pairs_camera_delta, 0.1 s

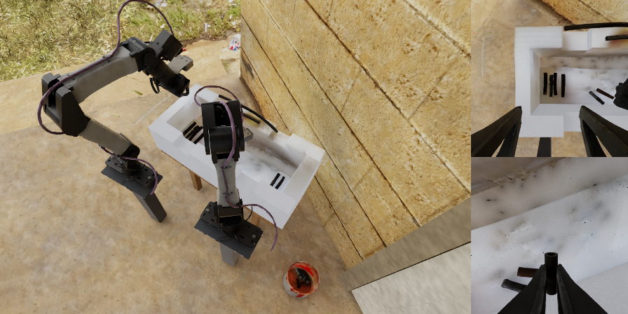R -8 -14 1117, 25 44 86, 58 65 -50, 10. L -197 -240 1003, 24 17 95, 82 50 -30, 60. Camera 1401, 0 -52 -85

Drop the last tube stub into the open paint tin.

R: position x=+28 y=-25 z=-43 rotation rx=+5.2 ry=+0.1 rz=+1.9 grip=-2 | L: rotation rx=-0.1 ry=-0.1 rz=+0.0
